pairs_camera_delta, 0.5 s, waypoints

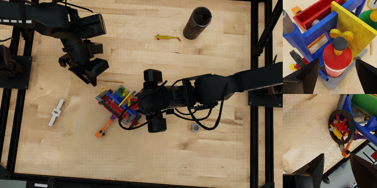R -170 -39 668, 21 77 61, 77 26 -59, 32. L -8 30 654, -71 14 69, -7 -99 12, 45. Camera 756, 0 -12 -99

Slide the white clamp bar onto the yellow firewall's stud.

R: position x=-57 y=+45 z=+6 rotation rx=+11.0 ry=-8.9 rz=-0.7 grip=-1 | L: position x=+31 y=+30 z=-43 rotation rx=+6.7 ry=-4.8 rz=+0.9 grip=-6
